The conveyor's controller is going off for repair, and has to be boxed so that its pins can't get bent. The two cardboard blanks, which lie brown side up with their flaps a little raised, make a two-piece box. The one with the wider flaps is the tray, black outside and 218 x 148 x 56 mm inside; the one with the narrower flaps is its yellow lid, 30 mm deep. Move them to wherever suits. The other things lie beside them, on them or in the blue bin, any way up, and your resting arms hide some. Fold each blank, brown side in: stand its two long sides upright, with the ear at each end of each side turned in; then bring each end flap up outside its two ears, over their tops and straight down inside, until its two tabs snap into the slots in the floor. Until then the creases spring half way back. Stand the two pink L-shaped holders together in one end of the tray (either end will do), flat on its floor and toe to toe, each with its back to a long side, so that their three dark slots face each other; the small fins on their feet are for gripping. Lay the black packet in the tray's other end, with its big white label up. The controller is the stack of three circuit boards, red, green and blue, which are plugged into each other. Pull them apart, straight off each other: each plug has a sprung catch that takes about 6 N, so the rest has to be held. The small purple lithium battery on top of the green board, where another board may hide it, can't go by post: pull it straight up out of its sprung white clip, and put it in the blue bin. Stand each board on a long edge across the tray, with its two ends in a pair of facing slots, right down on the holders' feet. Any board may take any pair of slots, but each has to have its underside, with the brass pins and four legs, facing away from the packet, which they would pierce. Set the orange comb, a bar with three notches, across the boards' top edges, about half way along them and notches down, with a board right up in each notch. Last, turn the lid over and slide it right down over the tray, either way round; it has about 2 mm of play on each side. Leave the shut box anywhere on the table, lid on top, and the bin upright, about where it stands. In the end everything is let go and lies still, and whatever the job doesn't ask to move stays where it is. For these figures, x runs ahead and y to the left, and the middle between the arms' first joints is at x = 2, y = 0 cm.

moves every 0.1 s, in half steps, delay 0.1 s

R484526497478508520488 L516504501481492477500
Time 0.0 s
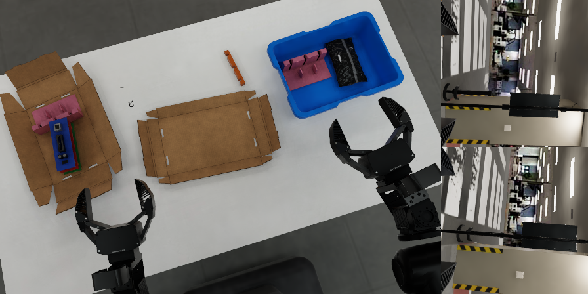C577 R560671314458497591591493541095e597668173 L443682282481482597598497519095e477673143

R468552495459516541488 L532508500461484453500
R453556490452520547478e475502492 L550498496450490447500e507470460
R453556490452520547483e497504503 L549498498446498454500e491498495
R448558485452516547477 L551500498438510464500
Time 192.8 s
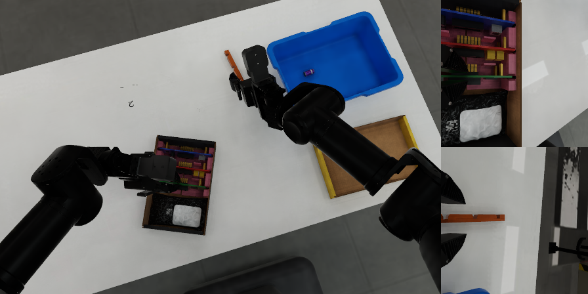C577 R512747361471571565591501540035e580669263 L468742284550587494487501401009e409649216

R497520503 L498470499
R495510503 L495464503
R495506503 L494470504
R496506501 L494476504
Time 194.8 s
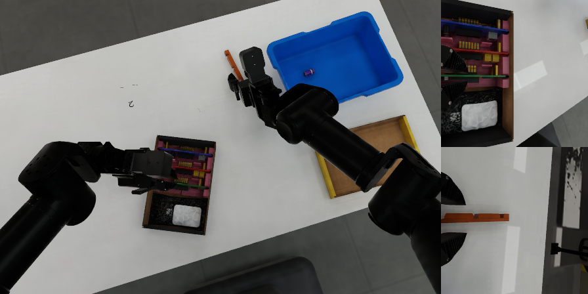C577 R511751363471571564592500540025e575667265 L468732284550587494486501401009e406645215

R500500500500500500476
R501502498500498500489
R501502498500498500489
R502502501500500500489
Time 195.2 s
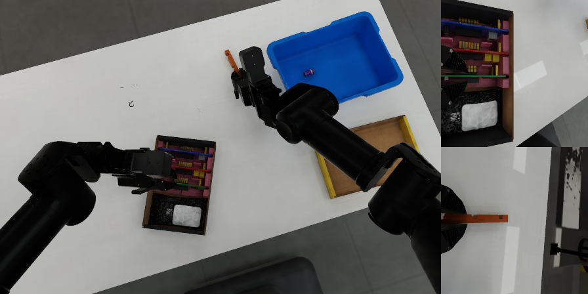C577 R511751363471571564591501541012e576667265 L468732284550587494486501401009e406645215

hold
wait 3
R500456487511490485490
R498412474524480472490
R482384464537468464490
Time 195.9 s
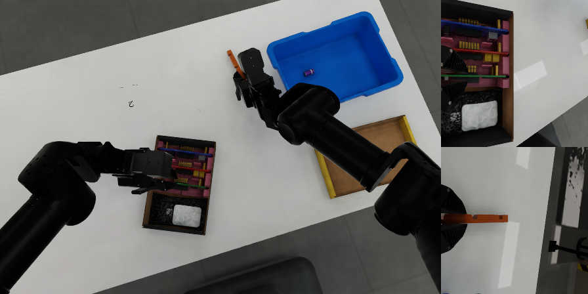C577 R513743361475569568588487545012e582666265 L468732284550587494486501401009e406645215

R478388452544462458490
R480410447548458457490
R481426449548458457490
R484446446548460457490
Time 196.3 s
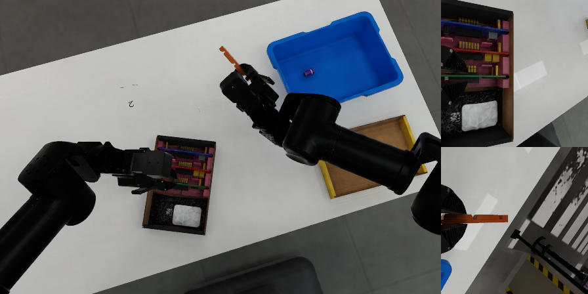C577 R511725352474551582563444554012e595663265 L468732284550587494486501401009e405645214

R481448449550458460490e535484501
R486460447549456462490 L511452512506488496507
R487466445548456464490 L523406525511476491507
R490474444549454466490 L535384539518468491513
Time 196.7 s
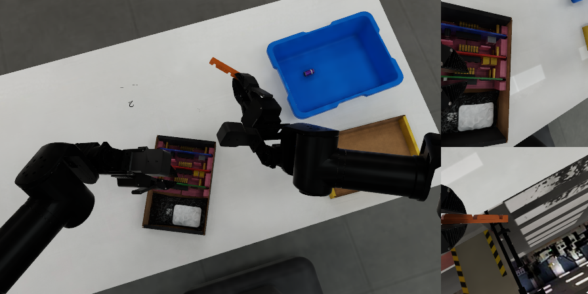C577 R509716344462531587531415543012e601660266 L469726285552586499493503400012e404643213

R488476443549452468490 L543388542517466493510
R491484444548450470490 L555402550516458497517
R490486444548448472490 L563414564517452499513
R496492444546446476490 L579440571515460511514e558540577
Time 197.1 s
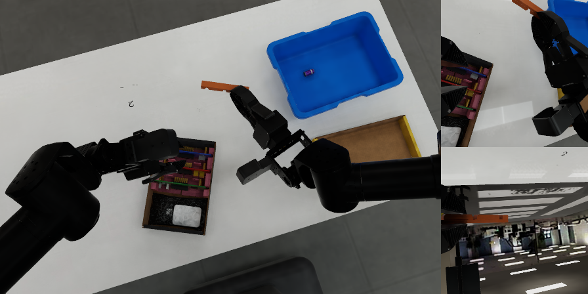C577 R505710331434509574497400509012e608652269 L478704298549582529529516406031e404641214

R496494442546446477490 L586464578511464525508e599548618
R499498441544444481490e516474508 L566480543506482515505
R496498437541440484490e509478510 L530488510
R504502470522466491490 L495500503
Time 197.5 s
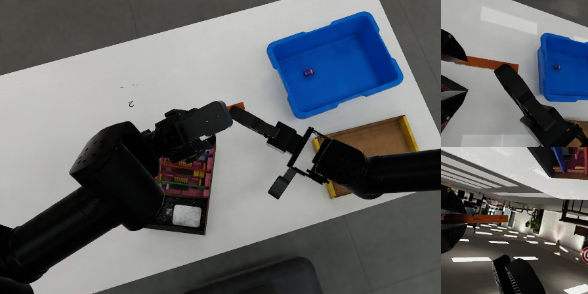C577 R503709317409500541488405472012e612647271 L489699308535585539541524412038e414646227

R504500499507492498490
hold
hold
R497498497
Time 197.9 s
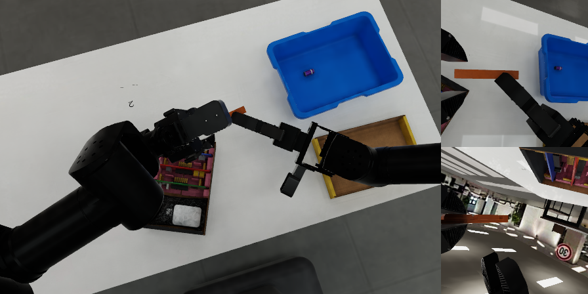C577 R504709318407500538488406469012e612645272 L489699308535585539541524412038e414646227

R497498497
R497498497
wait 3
L506520508
L511536516
L517540512
L514536509497500501500
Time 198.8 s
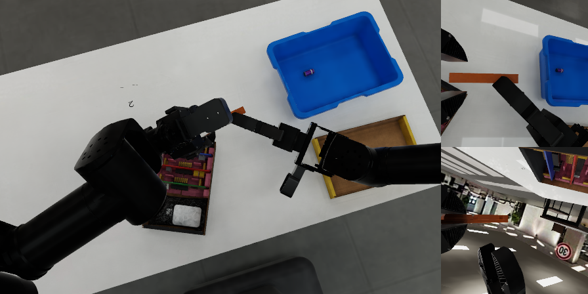C577 R504709317407499537488406469012e612645272 L489703311534585540541525412038e416647228

L512530508
L513524506
L511520504
L511516504
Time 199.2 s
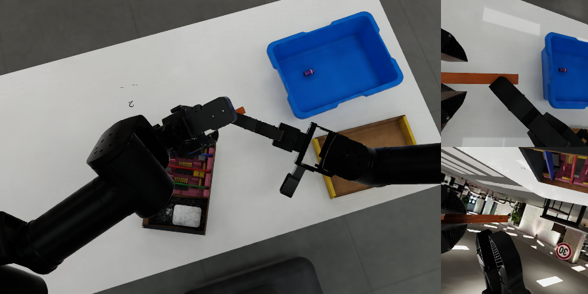C577 R504709317407499537488406469012e612645272 L491707313533586539541524412038e418648229

L510516501
L510516501
L510518501
L510514501
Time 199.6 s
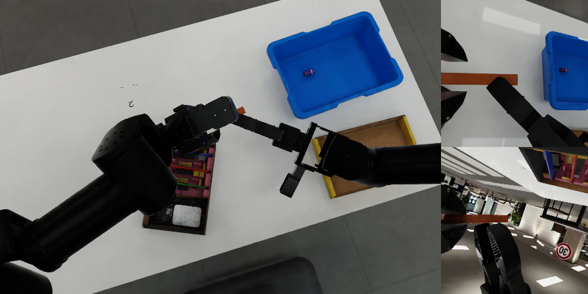C577 R504709317407499537488406469012e612645272 L492710314533586539541524412038e420649230

L507508498
L507504498
L507504498
L507504498
L506504496
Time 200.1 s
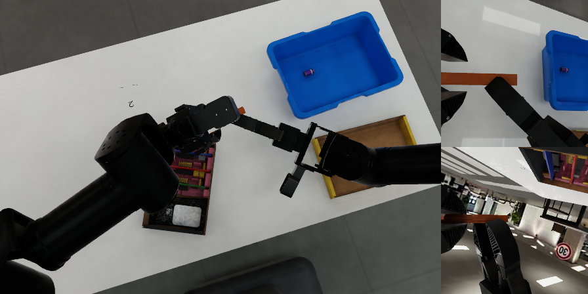C577 R504709317407499537488406469012e612645272 L492711314534586539541524412038e420650230

L503502497
hold
hold
hold
L502500501500500500468
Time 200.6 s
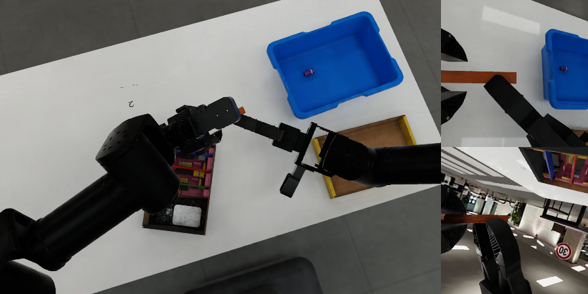C577 R504709317407499537488406469012e612645272 L493711314534586539541524412038e420650230

L502500501500500500468
L500500500500500500476
L498500499500498500492
L498500499500498500492
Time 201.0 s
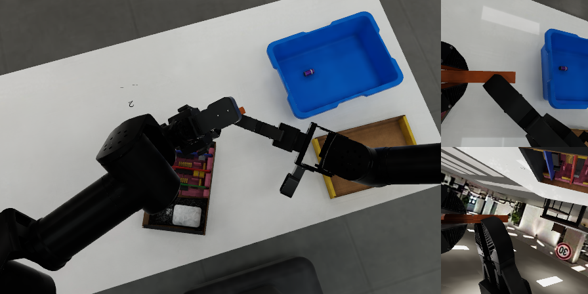C577 R504709317407499537488406469012e612645272 L493711314534586539541524412016e420650230

L498500499500500500492
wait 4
R500500500500500500514
hold
hold
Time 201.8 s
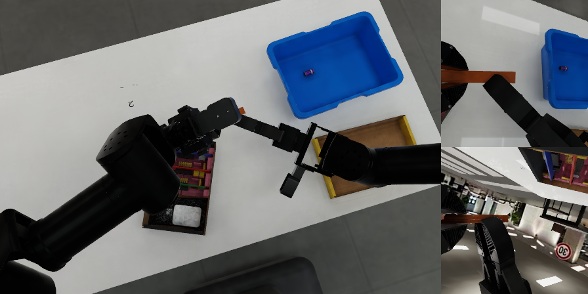C577 R504709317407499537488406469020e612645272 L493712314534586539541524412016e420650230

R500500500500500500494
R500500500500500500490
R500500500500500500492
hold
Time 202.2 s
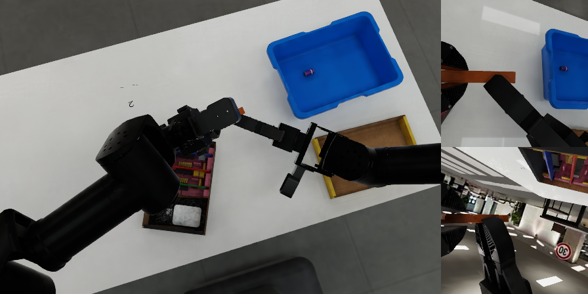C577 R504709317407499537488406469016e612645272 L493712314534586539541524412016e420650230

hold
hold
hold
R500500500500500500513
R500500500500500500513
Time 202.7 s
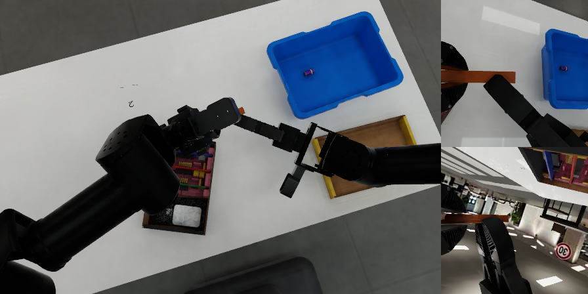C577 R504709317407499537488406469017e612645272 L493711314534586539541524412016e420650230

R500500500500500500510
hold
hold
hold
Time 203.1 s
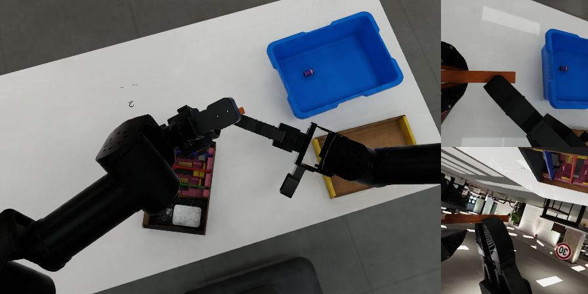C577 R504709317407499537488406469027e614645271 L493711314534586539541524412016e420650230

hold
R536500487
R573502472
R601504500483522501500
R600498534469542504500
R595488549462552506500 L482502479498474489490
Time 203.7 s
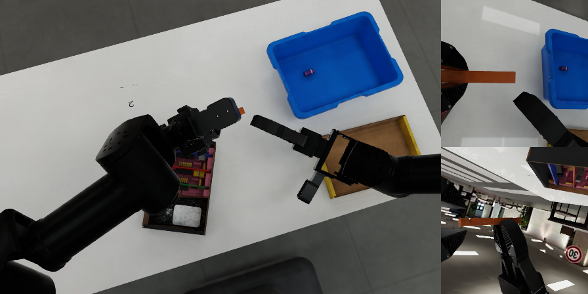C577 R521709318414502551487403481027e622641266 L493711314534586539541524412016e421653227

R595488551458558507500 L464506456495450477490
R597488543457558509500e551476456 L457518439487440477490
R599490533459556509500e544476458 L459520440483438482490
R605496521456558511500 L468524445480438485490
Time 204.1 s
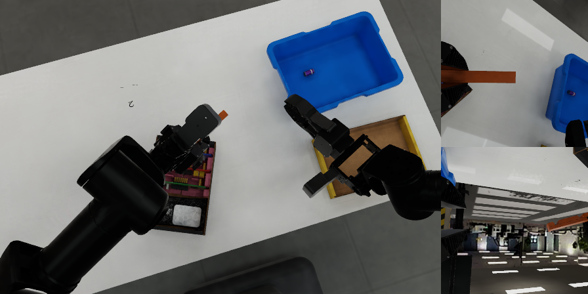C577 R542708328442520579491402518027e632635258 L484713305526584547574513435016e424664217

R602496509456556511500 L466536444476440490490
R602498499456554511500 L447550444469432498490
R606498494456556512500 L443568432460424499490e548538476
R604500487458554513500 L440598423453424503490e543536472
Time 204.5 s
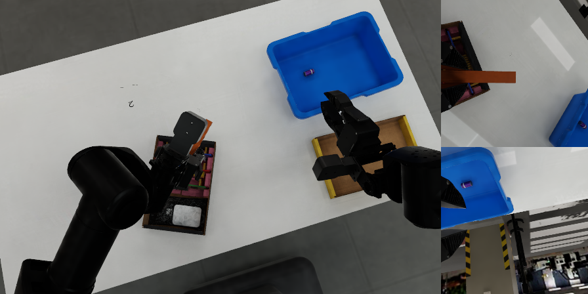C577 R562709329472542586510412547027e638629253 L480718299518588545589506454016e430670213

R605502483458554513500 L435626417447424507490e534528475
R607508477457554515500 L449602432458446507490e512514483
R604508478459554516500 L475562456473474504490
R608518475457554515500 L494518485494494500490
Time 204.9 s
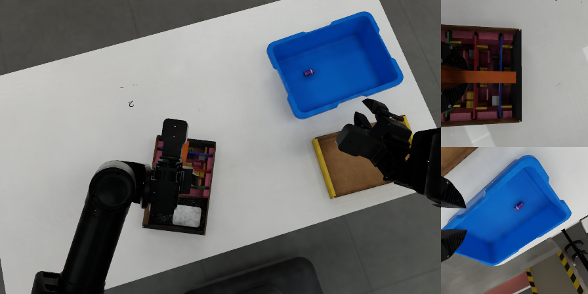C577 R586713321500572569546438564027e643619249 L472734288502597525599501489016e433673210

R608524475457554515500 Le474486502
R605532476456554517500 Le466480506
R603538478458554519500 L494500500
R601544482458554519500
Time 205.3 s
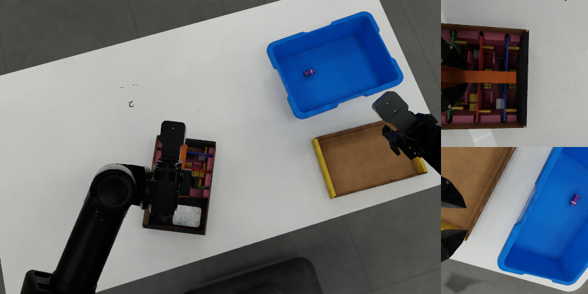C577 R605721314510592538576468557027e644615248 L472735288502597525599501489016e430672210

R601552482455554521500
R592560489454554523500 Le472480507
R591566493456554523500 L499504497e470476509
R557540500477534513500 L496500501
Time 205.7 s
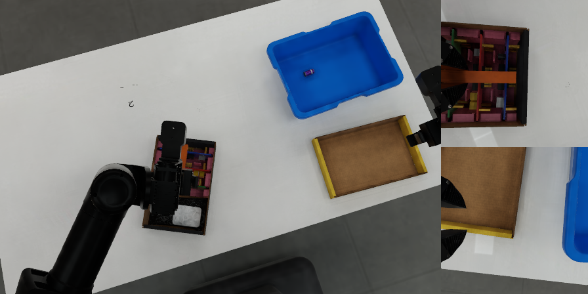C577 R623733309500600502595499530027e642618251 L471735288502597526599501489016e428670211

R528512503494512500500e494522506
Re499512497
hold
R504500501
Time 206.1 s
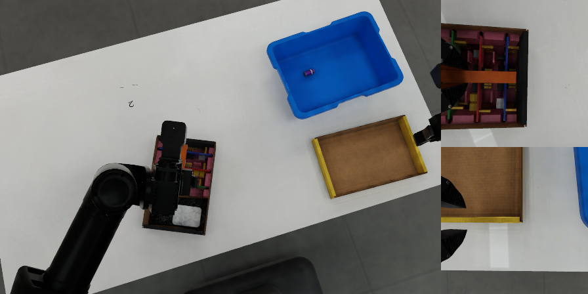C577 R626735310500600500597500525027e640623254 L472735288502597526599501489016e427670211

R504500501
hold
hold
hold
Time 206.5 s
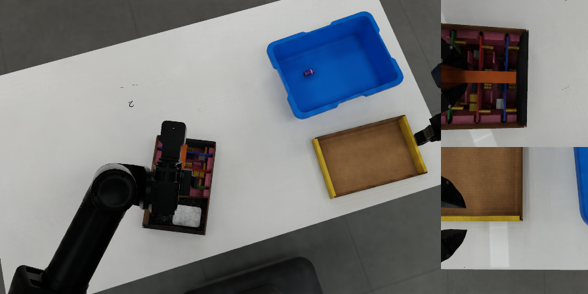C577 R626735310500600500597500525027e640623254 L472735288502597526599501489016e427669211

L500506500
L501512503
L499514502
L502514501
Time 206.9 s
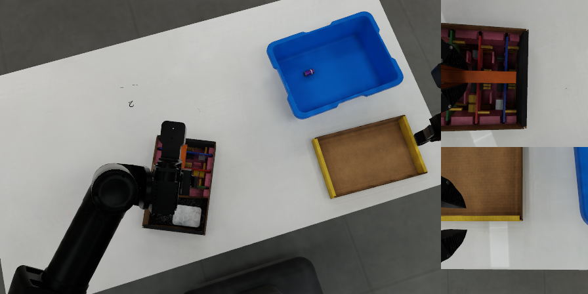C577 R626735310500600500597500525027e640623254 L471736288502597526599501489016e426669211

L504516499e496494507
L503516499e496494507
L496514499
L496514501
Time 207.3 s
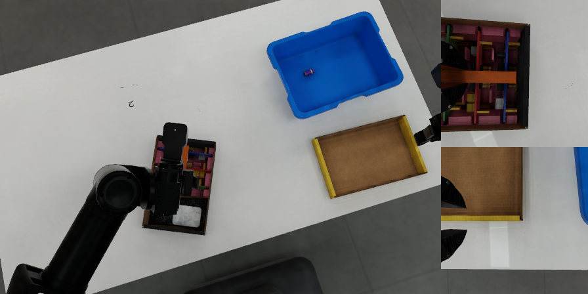C577 R626735310500600500597500525027e640623254 L472739289502597526599501489016e426669212

L498516499
L499518497
L501512496
L503506497
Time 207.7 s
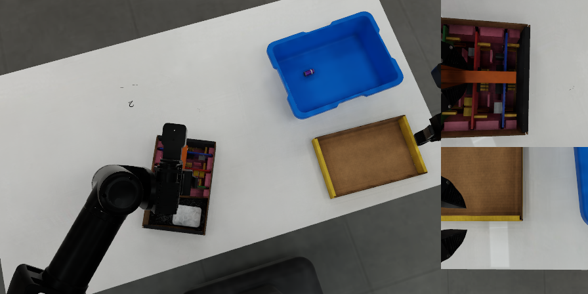C577 R626735310500600500597500525027e640623254 L471741289502597526599501489016e426669212

L503504499
L503504497
L500500500
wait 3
R500526500 L500500500500500500514
R500554500 L500500500500500500514
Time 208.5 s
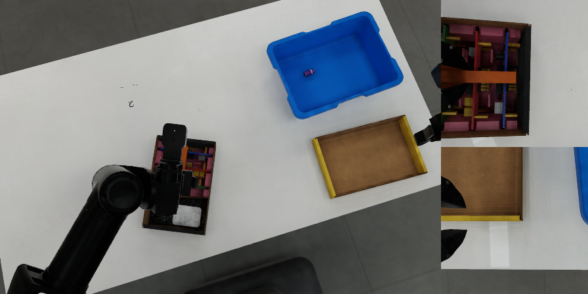C577 R626736311500600500597500525027e639624254 L471741289502597526599501489017e426669212

R497562495498502499500 L500500500500500500511
R501552496
R503534499 L501480498
R501518496 L499466496
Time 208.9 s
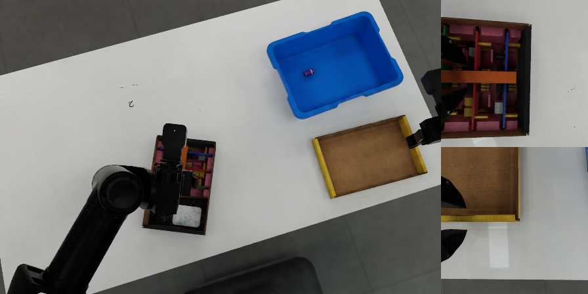C577 R626746310501600499597500524027e636629256 L472740288502597525599501489028e426669212

R501510498 L499464497
R500508500 L494470498
R500508500 L496474501
R500506500 L496480501
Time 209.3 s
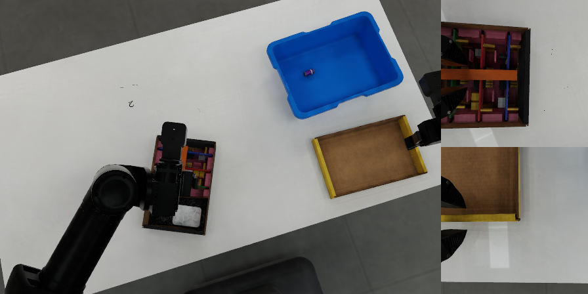C577 R626748310501600499597500524027e636630257 L472735287502597525599501489028e425668211

R501506498 L496482501
R501506498 L496482501
R499504497 L496482501e481482506
R498504499 L496484501e477480507
